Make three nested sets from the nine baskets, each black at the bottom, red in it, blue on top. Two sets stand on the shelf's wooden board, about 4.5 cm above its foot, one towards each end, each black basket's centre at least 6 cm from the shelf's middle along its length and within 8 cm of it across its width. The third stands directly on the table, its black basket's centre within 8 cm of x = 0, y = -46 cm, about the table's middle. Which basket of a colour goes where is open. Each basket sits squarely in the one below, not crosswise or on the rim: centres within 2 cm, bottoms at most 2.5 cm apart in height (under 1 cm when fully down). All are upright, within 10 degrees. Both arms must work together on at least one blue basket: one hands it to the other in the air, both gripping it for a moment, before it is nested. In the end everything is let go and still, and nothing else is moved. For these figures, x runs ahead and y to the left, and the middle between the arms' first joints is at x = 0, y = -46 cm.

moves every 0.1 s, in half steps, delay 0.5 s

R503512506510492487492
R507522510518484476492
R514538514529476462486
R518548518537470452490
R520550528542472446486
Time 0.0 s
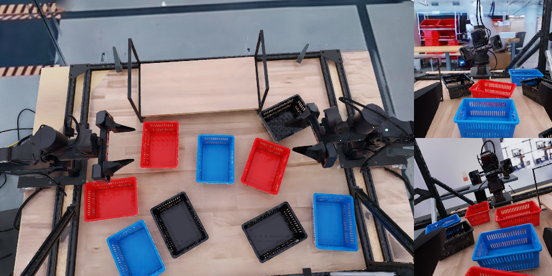C569 R552691323401498490489530595080 L449687316600491504504503400080

R520550525544472445491
R520554531548478446486
R520554534548482449491
R520552534549486450486
R521550532549488453491
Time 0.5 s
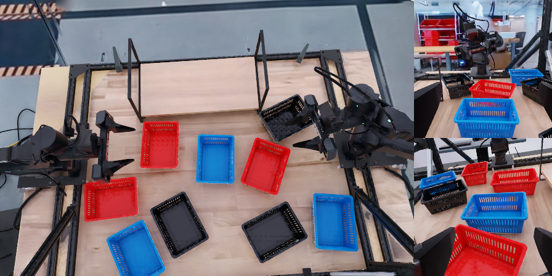C569 R555699327407530477481514597063 L449687316600491504504503400080

R516540527541492464486
R511530520531494474491
R506514508515498487494
R500502503
hold
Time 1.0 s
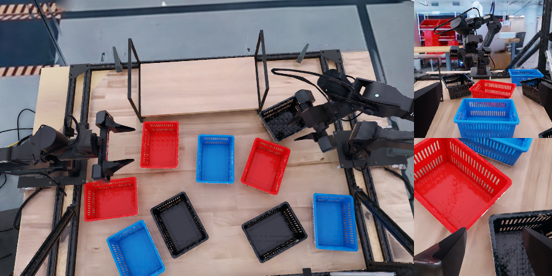C569 R561713335438577486464489593043 L449687316600491504504503400080

hold
hold
hold
R497522500500498500500
R496544501500496500500
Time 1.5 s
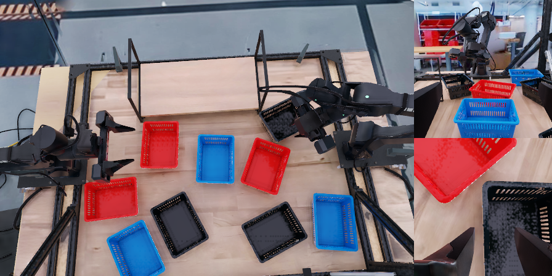C569 R563719338451587498458478588032 L449687316600491504504503400080

R499554501500494500489
R499548501500496500489
R500530500500498500472
R500512500500498500478
R511478489499502499489 L510512487496494513492
R524452479499506499500 L520528474492488528492
R515426470499514501500 L525536466487482541488
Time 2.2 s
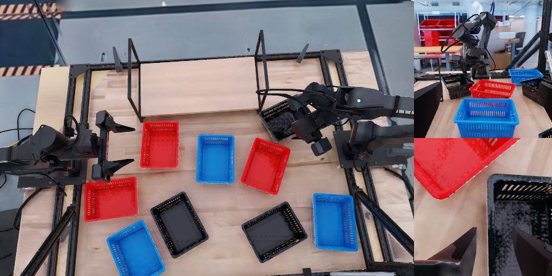C569 R563726338451587497457479588025 L449687316600491504504503400080

R507416467499522499500 L528540463485482544493
R494430475499520501496 L521534467487486535493
R491454483500516500496 L517526477490488527500
R494480492500508500496 L507514490496494516500
R499494496 L503504497
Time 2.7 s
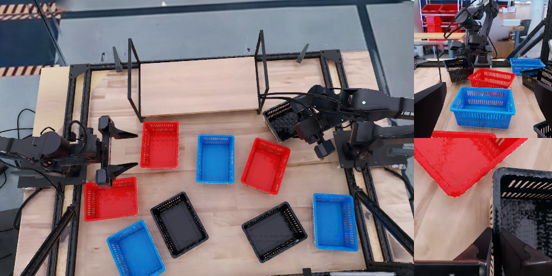C569 R565723335452588497458480589005 L452691313600504509509500400072

R501502504
hold
hold
hold
hold
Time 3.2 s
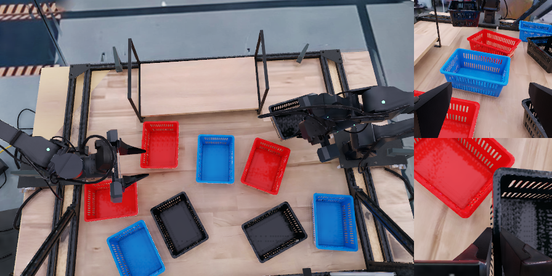C569 R564710331452587504471479593005 L456698307594530516518495402064

R479486493500506500496 L506512489494496511495
R456474485499514499496 L513526479487490524495
R424464478497524500496 L522540463478486540489
R401464478499530501496 L529550450473484550492
R385474479499528501496 L535552445469482554488
R380486482499526499496 L534554440466484554492
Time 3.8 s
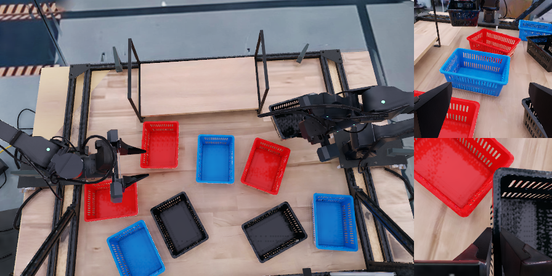C569 R563710331452588504470479593005 L456698306594531516518495402063

R376496492500524500496 L529548448468486550487
R374500499500522500496 L528542452469490543491
R381508518500522500496 L521530465478492528489
R386510533500520500496 L514524474483494520493
R408514564500518500496 L506512489493498510500
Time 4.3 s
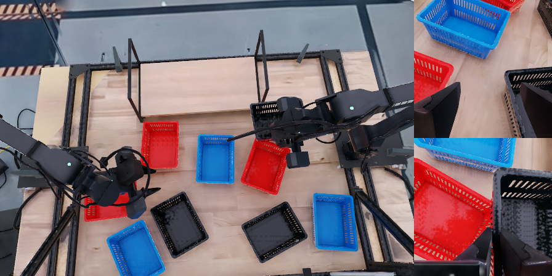C569 R541703326454588514490480597005 L463709295573567516534485407047

R426514587500516503496 L501504496
R457514609501512501496
R477512618501508501496
R494510617
R502510615500504500496
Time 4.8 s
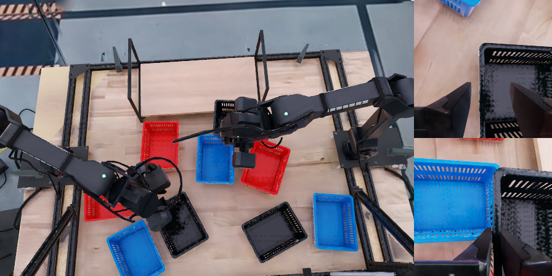C569 R512705330458588522508480598005 L469717286550586505546479414031

R505510589
R505506566501504499496
R502502533
R500502511
hold
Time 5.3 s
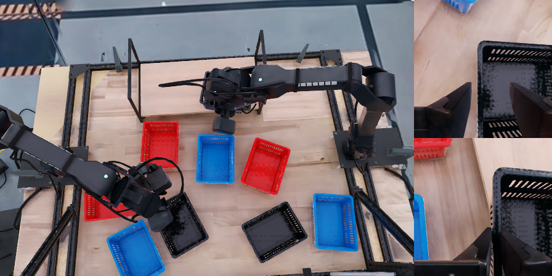C569 R504709357459588525517480597005 L469718286549587505546479414031

hold
hold
hold
hold
hold
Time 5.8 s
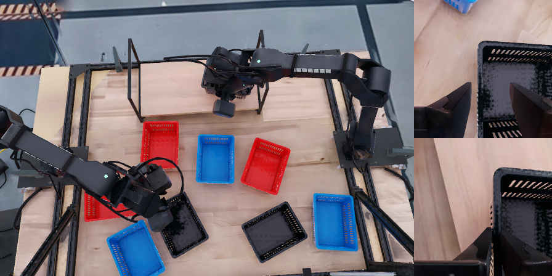C569 R505710369460588527519479596005 L469718286549587505546479414031

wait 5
R499514499499498501496 L500524500
R497528500 L501546499500498500500
R497536497 L501556499501498501490
R499530499499500501496 L501550499500498500490
R500518500499500501527 L500530500500500500472
R500506500500500500527 L500510500500500500478
R514482483500490500521 L503472508500502500489
R527458465501482501500 L506446520500504500500
R545462438501466501500 L509432542499508499500
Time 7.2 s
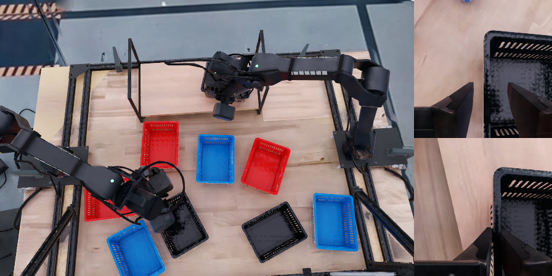C569 R505715368459588525518480596005 L469726286549587506547479414025

R556478421501458499500 L510436561499512499500
R548490432501462499500 L507452558500512500496
R535492453501472499500 L504464541500510500496
R517496477500486500500 L503482517
R507500490 L501492504
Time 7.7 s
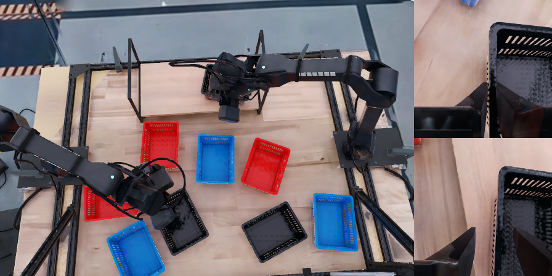C569 R508712364457587522510480598030 L469723289548587505546480413005

hold
hold
L503496500
hold
hold
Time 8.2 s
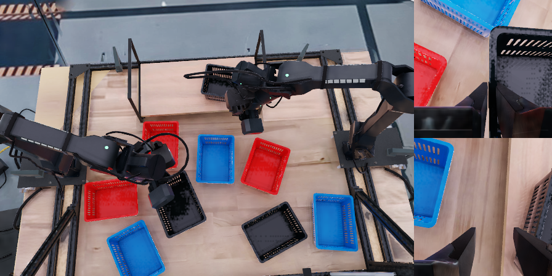C569 R517709351453588511485480597030 L470714299549587501540479410005

hold
hold
hold
hold
R515498479501486501500 L503488525500504500496
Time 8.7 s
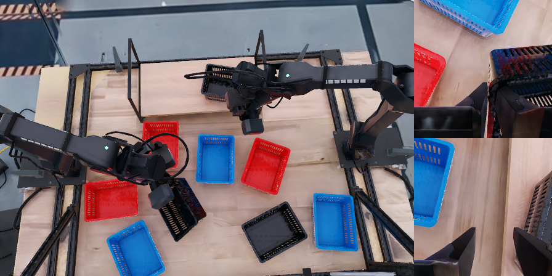C569 R517709351453588511485480597030 L470713299549587501539479410005

R532496453501470501500 L505478549500508500496
R552502425501450501500 L506466582501512499496
R563506408503436500500 L508462600501516499496
R574516399503430497500 L506466616501516499496
R574520396503430500500 L503476619501516501496
R576526395503432500500 L499486623501514501496
R576530395503436500500 L498492624500514500496
R572528402501444499500 L498498627501512499494
R567528409500452500500 L496504629503512500500
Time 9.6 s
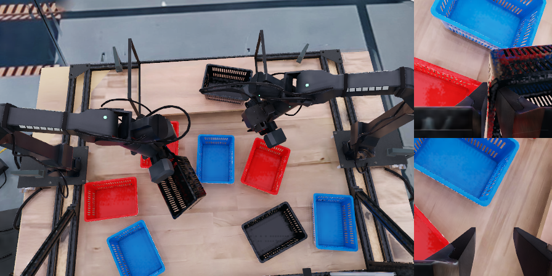C569 R528709336452587494452480585030 L472706317549587498532479407005

R549522433500466500500 L496506620500512500500
R537518452500476500500 L495508624500512500500
R517508477500488500500 L494512623500512500496
R506504491 L495514622500512500496
L494514620503510500494
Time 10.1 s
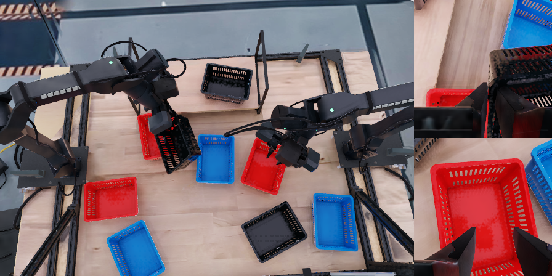C569 R546715311462587470415479548030 L472704348549587492521480404005

L492516624506508500492
L493518589501506501500
L496516564499504501495
L496514533500504503495
L496510513
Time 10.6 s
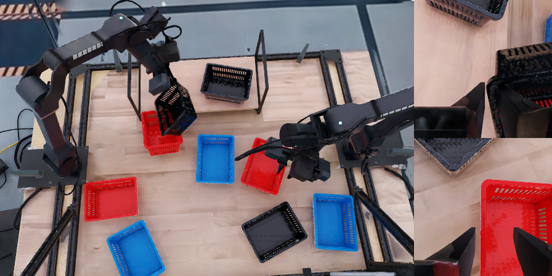C569 R552718303466587465409479535030 L471707378548587485511478403007

L497510503
L499508501
L496510501
L496510501
L497508503
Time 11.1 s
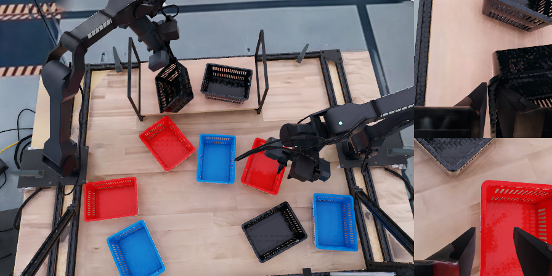C569 R552718303466587465409479535030 L470709394549586484506479403006

L496510501
L496510501
L496510501
L496510501
L496510501
L497510500
L496510501
L496508501
L499508501
L497508503
L496510501
L497508500
L494510503
L496508501
L496510501
R499522501 L510514507517500491495
R497546500 L524514513535500481495
R499554499499500499491 L530524515547504473494
R499552499499500499491 L524536513552506470492
R497528500500502500472 L510546510535504481491
R499512499500500500477 L501554504516502493488
R499500499500500500489 L494540503504500501518
L490532499499500504517
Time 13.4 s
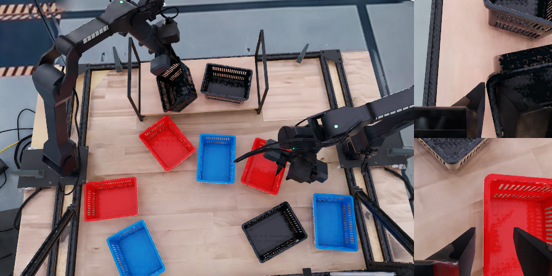C569 R552723303467587465409479535029 L473709396557582497504493400009

R499472504500504500500 L489508477496494510514
R496442510500508500500 L500458460500492506500
R482422524499518501496 L504454434500486508500
R473420535500526500496 L501470417499480513500
R475434534500524500496 L498480428500482511500
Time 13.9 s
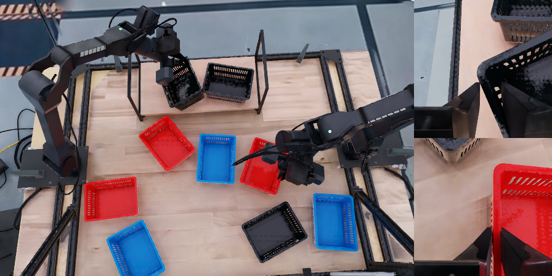C569 R552729303467587465409479535005 L476716398567573513502516401023

R482452524500518500496 L497486446500486508500
R492478511500508500496 L498494473500494503500
R496492504 L500498492
hold
hold
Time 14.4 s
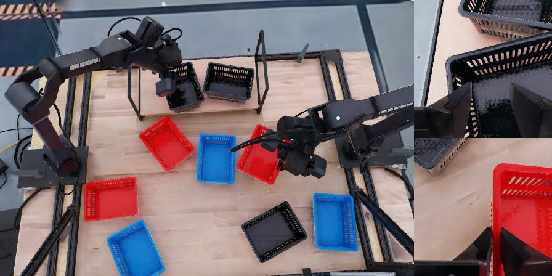C569 R548714308463588469414480547005 L476710384559579519511515402031

hold
hold
hold
hold
hold
